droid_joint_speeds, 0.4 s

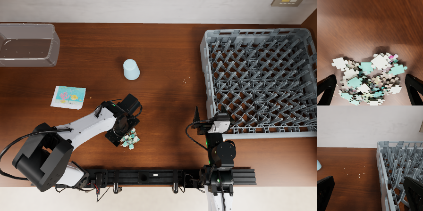R joints -1 1 1 -5 -4 1, 246 -240 176, 99 5 -9, 5 -100 -2, 94. L joints -37 96 49 -46 4 -89, 187 89 15, -9 -3 -100, 78 -63 -5, 93. Camera 32 -45 885, 30 -1 -95, 0 -100 1

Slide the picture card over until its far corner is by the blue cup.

[0.00, 0.00, 0.00, 0.00, 0.00, 0.00, 0.00, 0.03, -0.12, 0.20, -0.22, 0.00, 0.02, 0.00]
